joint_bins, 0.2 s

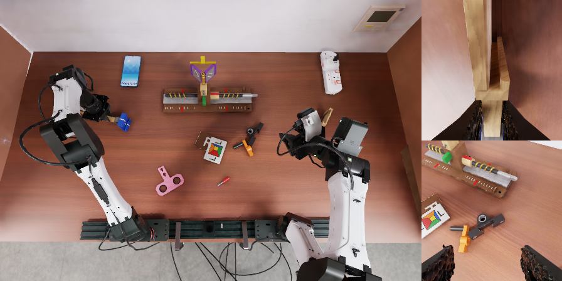R joints -19 65 50 -40 -39 -36, 296 -242 211, 63 44 -64, 52 -85 -8, 52. L joints 23 140 119 -74 7 -51, 418 413 40, -4 -15 -99, 97 -25 0, 14. Camera 38 5 903, 31 0 -95, 0 -100 0

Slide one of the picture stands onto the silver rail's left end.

128 128 128 128 128 128 149 127 122 145 110 127 128 0
